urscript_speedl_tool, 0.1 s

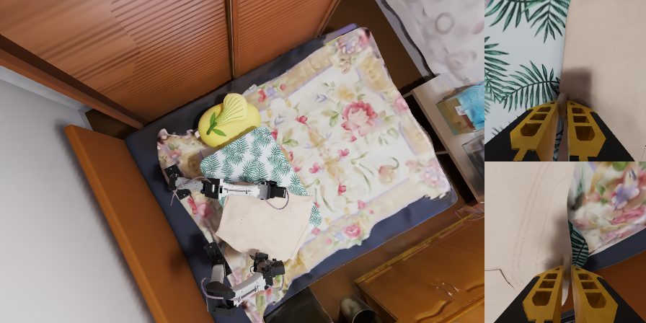R 98 1225 -462, -6 100 -3, -20 -4 -98, 9. L 182 1243 -68, 31 95 3, -17 8 -98, 9. Camera 1542, 0 100 7, 100 0 0

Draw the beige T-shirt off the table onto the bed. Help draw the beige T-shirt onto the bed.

speedl(in_tool([0.117, 0.100, -0.003, 0.03, -0.01, -0.31]), a=5) # right
rq_move(255) # right
speedl(in_tool([-0.001, 0.089, -0.002, -0.07, 0.02, -0.36]), a=5) # left
rq_move(255) # left
